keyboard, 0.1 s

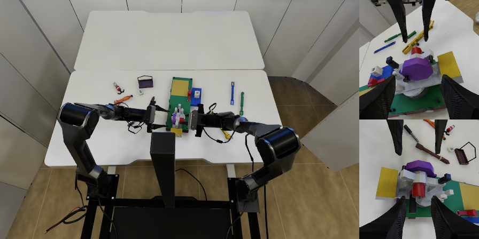R 55 832 474, -67 64 37, 8 -44 90, 31. L -46 838 485, 89 43 13, -11 50 -86, 59. Camera 968, 2 87 50, 100 -2 0

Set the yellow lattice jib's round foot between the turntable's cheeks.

R> d5 r1 w6 i1 e2 L> a1 r3 s1 k1 q1 x1
